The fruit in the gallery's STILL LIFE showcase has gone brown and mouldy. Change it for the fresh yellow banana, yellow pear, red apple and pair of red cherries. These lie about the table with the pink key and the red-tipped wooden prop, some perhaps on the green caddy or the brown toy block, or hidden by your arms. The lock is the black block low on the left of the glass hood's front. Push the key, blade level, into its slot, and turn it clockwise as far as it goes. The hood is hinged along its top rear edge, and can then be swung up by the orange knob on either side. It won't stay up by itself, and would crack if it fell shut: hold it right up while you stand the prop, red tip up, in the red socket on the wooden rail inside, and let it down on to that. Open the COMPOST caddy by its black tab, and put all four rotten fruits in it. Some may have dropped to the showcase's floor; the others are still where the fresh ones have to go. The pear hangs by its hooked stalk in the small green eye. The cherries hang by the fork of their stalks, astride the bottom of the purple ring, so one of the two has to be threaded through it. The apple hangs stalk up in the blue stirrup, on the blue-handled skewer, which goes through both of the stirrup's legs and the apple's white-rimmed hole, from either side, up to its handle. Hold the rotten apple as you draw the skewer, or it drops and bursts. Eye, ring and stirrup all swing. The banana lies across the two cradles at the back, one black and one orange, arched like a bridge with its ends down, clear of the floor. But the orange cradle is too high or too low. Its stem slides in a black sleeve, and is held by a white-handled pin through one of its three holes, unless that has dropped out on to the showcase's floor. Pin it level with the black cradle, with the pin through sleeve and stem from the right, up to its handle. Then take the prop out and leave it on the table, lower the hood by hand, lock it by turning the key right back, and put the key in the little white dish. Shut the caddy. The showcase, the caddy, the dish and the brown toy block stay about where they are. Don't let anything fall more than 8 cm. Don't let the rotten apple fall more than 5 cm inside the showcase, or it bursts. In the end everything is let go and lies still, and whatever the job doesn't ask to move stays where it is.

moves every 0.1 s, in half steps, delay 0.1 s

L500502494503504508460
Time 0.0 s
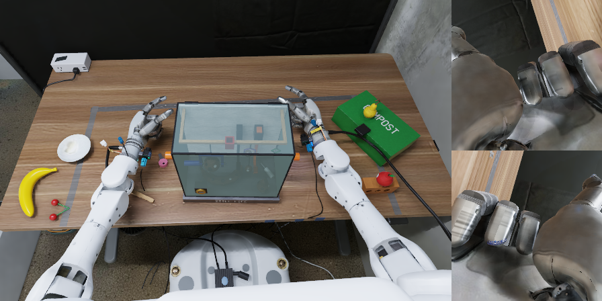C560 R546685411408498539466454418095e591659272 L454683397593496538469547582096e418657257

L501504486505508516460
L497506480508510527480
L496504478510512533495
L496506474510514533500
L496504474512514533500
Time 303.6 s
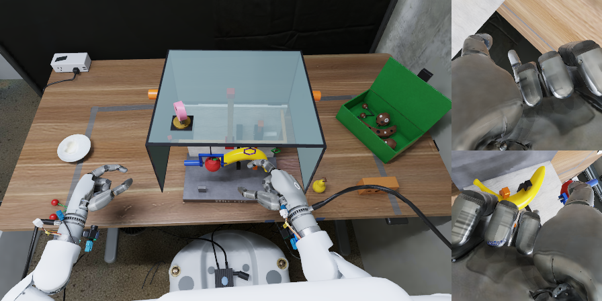C560 R514675329429563532461504408060e615642220 L430679333579541545444520580032e394623203

R521512491512494479500 L448530470489480511500e517486457
R523514490512494479500e529470518 L450530468489482511500e519490457
R525514490514494477500 L440528470487478511500
R523516492514494479500 L444524474489478511500
R523516492511494481500 L448526470489480511500
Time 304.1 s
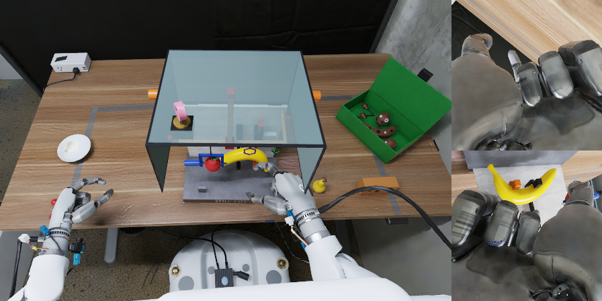C560 R519677328440571538469523408060e622635224 L415686328564554555427520566032e396619195

R525514492514492479500 L442526470489480511500
R523512492514492479500 L446522474489480511500
R523516492514492479500 L446524474489480511500e518502475
R525516492514494477500 L444524474489480513500e520506475
R525516494512494479500 L444520476491478511500
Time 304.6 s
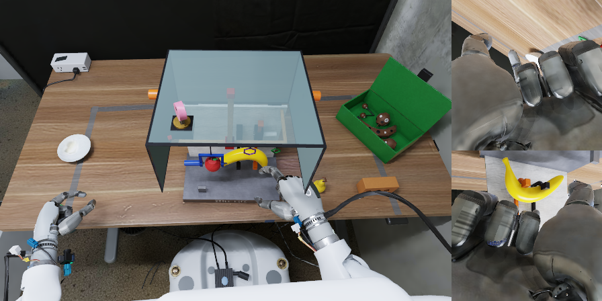C560 R524679326451575544481540410060e627629228 L400692322547565559415517550032e399617190

R525514494511492481500 L443516480493480512500
R528516496516492479500 L441518478491480513500
R524516496514492479500 L443518480491480511500
R526516496512492479500 L447516482491480511500
R528514498516492477500e505484492 L441518480491478513500
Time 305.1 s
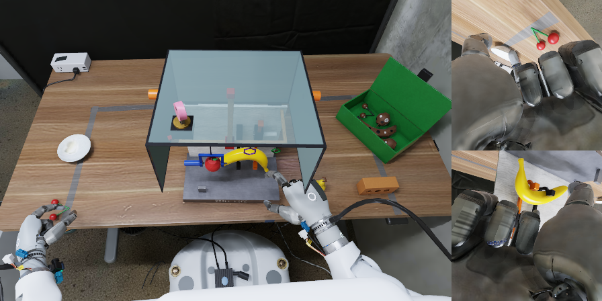C560 R530681325461577551497554416060e630622232 L383699315526576560405510529032e402619187

R526516498514494479500e501492482 L447516482491480511500e520526495
R530520498511494481500 L447516484491480511500e524534496
R530518500514492479500 L441516484493478512500
R528516500513492481500e503490490 L445514484493480512500
R530518500516492477500e499494484 L470506494498490506500
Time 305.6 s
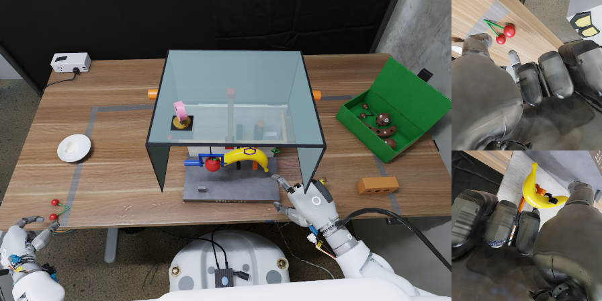C560 R536684324471575559515565425060e632618232 L369704309506583555401501510032e405625187

R540522501520490473500 L494498504e516516495
R542524503520488471500 Le517514493
R542524503520488469500e501492492
R540524503522488469500e497500480 L498496502
R546526505522490471500 L498496502
